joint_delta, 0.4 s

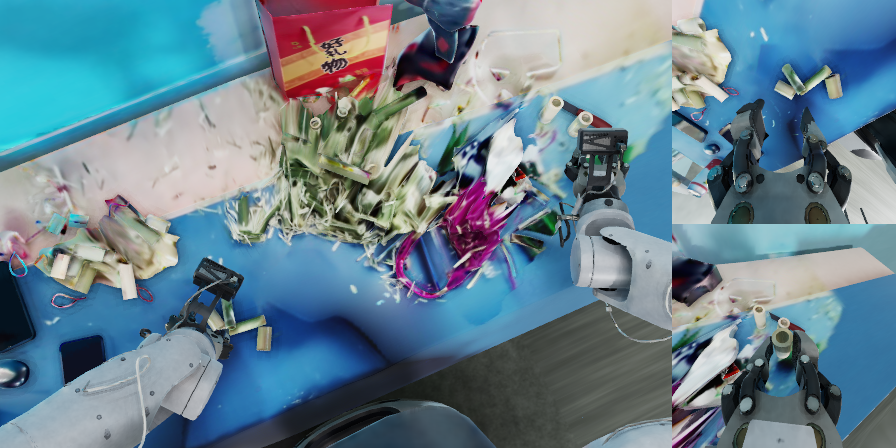R joints -85 -4 46 -102 14 41 -33, 409 -573 116, 79 -49 -36, -46 -87 17, 27. L joints -25 -58 49 -114 -8 26 -30, 385 144 101, 31 -10 -95, -75 -64 -18, 46. Camera 226 -12 1148, 22 -10 -97, -40 -91 0

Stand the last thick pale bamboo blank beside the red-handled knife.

R496466503581562421458473 L569536451448475609558499
